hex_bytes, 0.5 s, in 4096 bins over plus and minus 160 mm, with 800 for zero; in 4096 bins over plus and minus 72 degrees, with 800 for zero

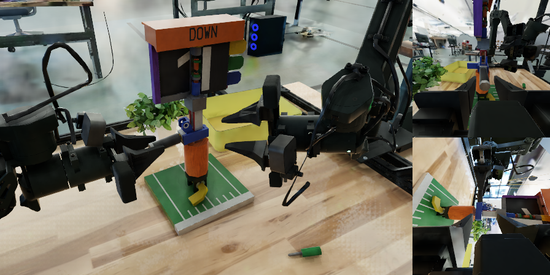R 39 276 432, -94 17 28, -16 -98 7, 44. L -91 302 431, 86 3 51, 51 -3 -86, 31. Camera 452, 0 55 83, 100 0 0

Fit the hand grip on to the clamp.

8008008008008008007347FA7FD80180E7FD831FFF
